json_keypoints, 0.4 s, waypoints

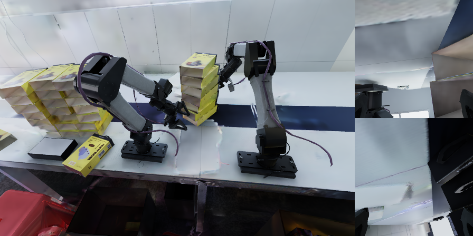R 450 -45 94, -11 60 -79, -96 13 23, 90. L 163 81 68, 7 -71 -70, 100 0 9, 90. Camera -393 -17 572, 74 19 -65, 18 -98 -8
{"right": {"points": [462.6, -116.9, 189.4, 502.4, -52.5, 81.4, 396.8, -38.1, 106.7]}, "left": {"points": [155.3, 166.4, 151.8, 217.8, 81.3, 72.8, 108.7, 81.2, 62.5]}}

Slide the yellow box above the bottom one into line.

{"right": {"points": [460.2, -111.4, 190.1, 500.2, -46.4, 82.4, 394.2, -32.9, 107.1]}, "left": {"points": [168.2, 160.3, 154.2, 231.7, 75.0, 76.2, 122.7, 74.7, 64.7]}}
